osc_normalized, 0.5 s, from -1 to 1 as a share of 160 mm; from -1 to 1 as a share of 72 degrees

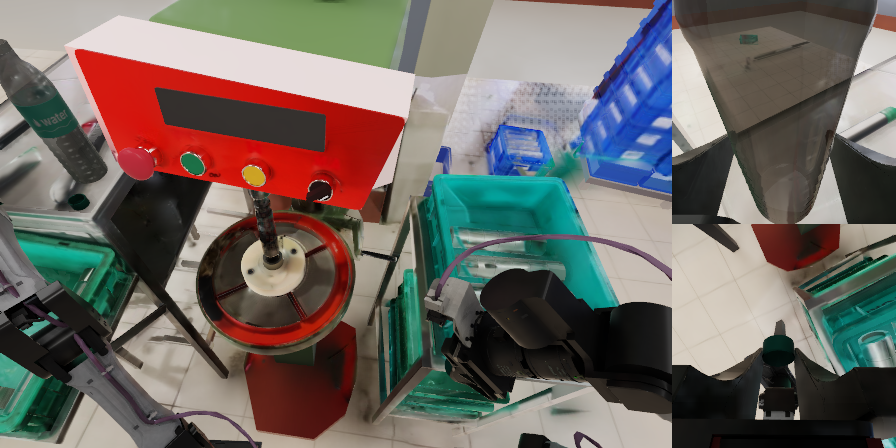R 113 -124 292, 28 46 -84, 85 -52 0, 29. L 434 812 416, 63 77 12, 77 -64 0, 86. Camera -48 70 805, 64 -1 -77, 2 -100 3

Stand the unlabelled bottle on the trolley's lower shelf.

[0.000, 0.000, 0.000, 0.000, 0.000, 0.000, 1.00, -0.004, 0.001, 0.001, 0.000, 0.000, 0.000, -0.99]
